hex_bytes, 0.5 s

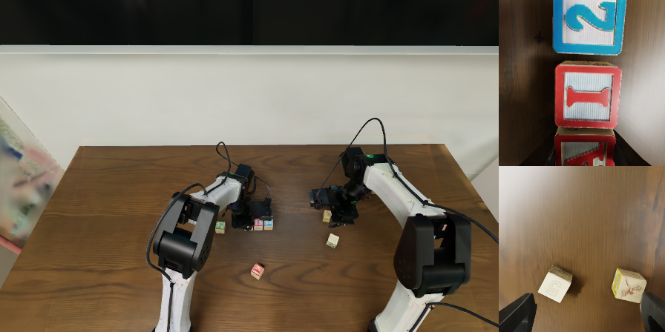R 252 723 406, -25 97 -1, -1 0 100, 70. L 0 821 426, 24 97 1, 4 0 -100, 30. Camera 840, 0 77 64, 100 -1 0

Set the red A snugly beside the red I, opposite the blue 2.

8008008008008008003C080B805802800800800FFF
